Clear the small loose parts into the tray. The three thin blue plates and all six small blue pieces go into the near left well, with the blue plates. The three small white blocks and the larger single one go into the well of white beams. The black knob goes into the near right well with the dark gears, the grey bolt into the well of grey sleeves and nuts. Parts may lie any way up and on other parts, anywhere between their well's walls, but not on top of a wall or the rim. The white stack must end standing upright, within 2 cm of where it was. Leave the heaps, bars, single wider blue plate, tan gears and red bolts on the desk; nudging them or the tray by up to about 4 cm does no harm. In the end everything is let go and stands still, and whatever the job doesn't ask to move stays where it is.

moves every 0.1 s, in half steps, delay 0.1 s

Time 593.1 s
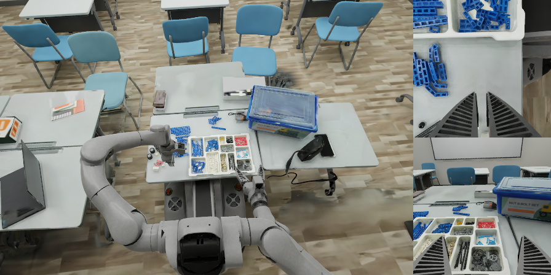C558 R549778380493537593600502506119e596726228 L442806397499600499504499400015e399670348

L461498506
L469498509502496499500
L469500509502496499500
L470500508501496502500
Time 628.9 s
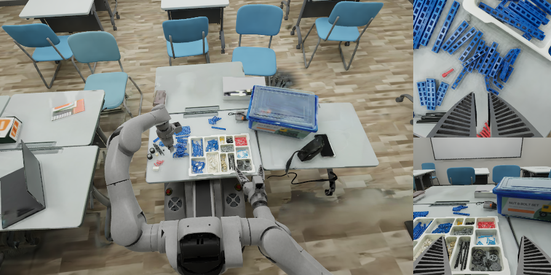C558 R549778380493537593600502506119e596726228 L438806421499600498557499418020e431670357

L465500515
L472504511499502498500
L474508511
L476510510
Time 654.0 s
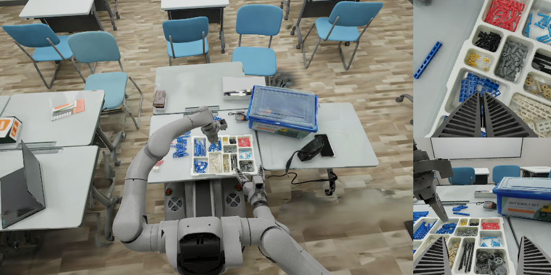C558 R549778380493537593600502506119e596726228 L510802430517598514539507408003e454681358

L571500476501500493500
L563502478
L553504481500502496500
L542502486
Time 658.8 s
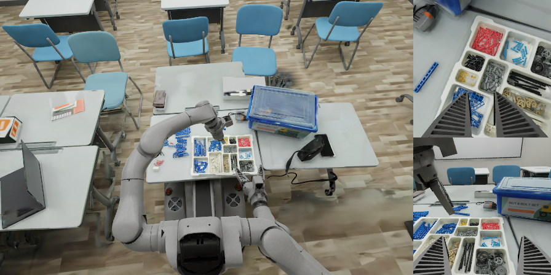C558 R549778380493537593600502506119e596726228 L518787426524596515539505408038e448674357

hold
hold
hold
hold
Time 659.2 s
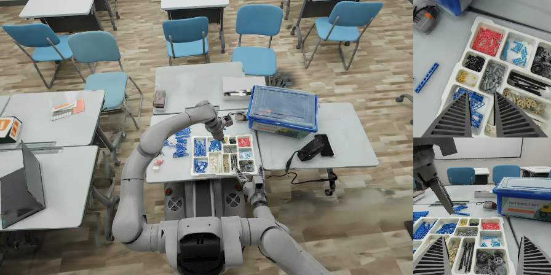C558 R549778380493537593600502506119e596726228 L518787426524596515539505408038e448673357

hold
hold
hold
hold
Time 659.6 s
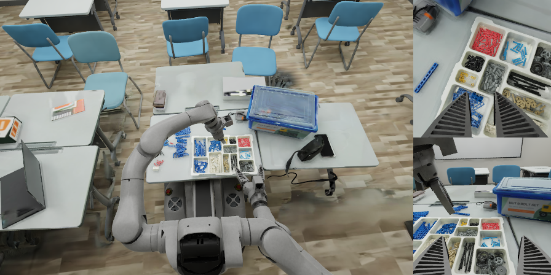C558 R549778380493537593600502506119e596726228 L518787426524596515539505408038e448673357

hold
hold
hold
hold
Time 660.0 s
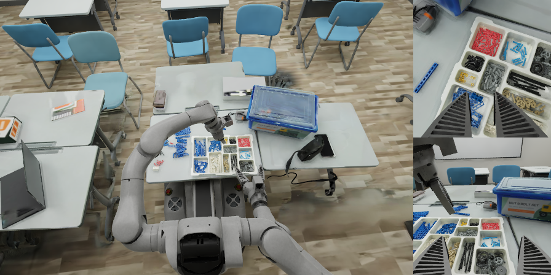C558 R549778380493537593600502506119e596726228 L518787426524596515539505408038e448673357

done
